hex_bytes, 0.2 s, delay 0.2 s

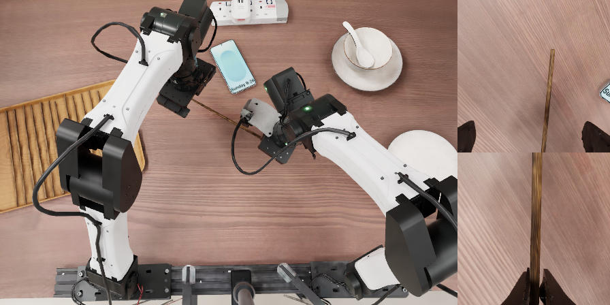R 82 806 275, -25 96 15, 53 1 85, 5. L -90 761 362, 1 100 0, 52 0 86, 77. Camera 889, -1 95 30, 100 1 0

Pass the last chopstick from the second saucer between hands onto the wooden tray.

7F97FC8037F37FF7F9FFF7D780C83A7FC7F87FB667
